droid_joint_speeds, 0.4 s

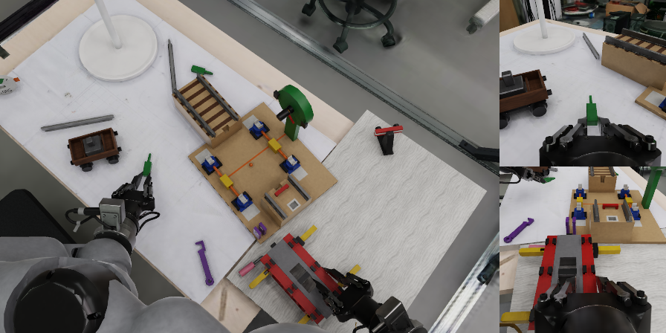R joints -72 62 14 118 -14 -27 -67, 294 13 53, 11 76 -64, 99 -15 0, 30. L joints 132 -34 -32 -128 -60 -24 -53, 225 462 33, 68 47 -57, 57 -82 0, 15. Camera 91 35 1016, 29 24 -93, 64 -77 0

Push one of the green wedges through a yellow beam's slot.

[0.00, 0.00, 0.00, 0.00, 0.00, 0.00, 0.00, 0.78, 0.12, 0.02, -0.11, -0.07, -0.02, 0.00, -0.01, 1.00]
